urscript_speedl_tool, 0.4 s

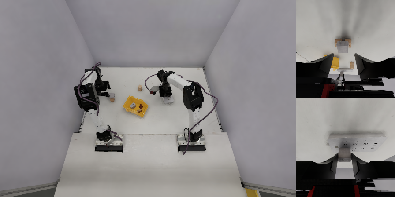R 175 896 559, 0 100 3, -21 -2 98, 48. L -338 877 561, 0 100 -1, -9 1 100, 79. Camera 974, 0 87 49, 100 0 0

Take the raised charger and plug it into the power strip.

speedl(in_tool([-0.002, 0.003, 0.013, 0.00, 0.08, -0.03]), a=5) # right
rq_move(244) # right
speedl(in_tool([0.007, -0.009, 0.053, 0.00, -0.01, 0.00]), a=5) # left
rq_move(34) # left
